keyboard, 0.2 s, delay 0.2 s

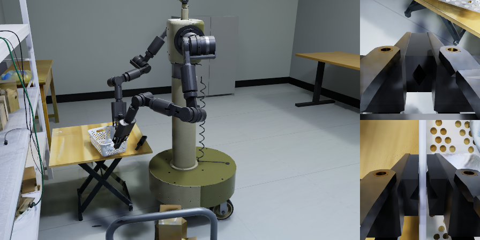R -382 773 1867, 5 93 -37, -84 -17 -52, 6. L -348 733 1593, -41 85 33, 64 1 77, 0. Base. Camera 848, 0 34 94, 100 0 0

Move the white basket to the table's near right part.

R> d3 r7 s1 x6
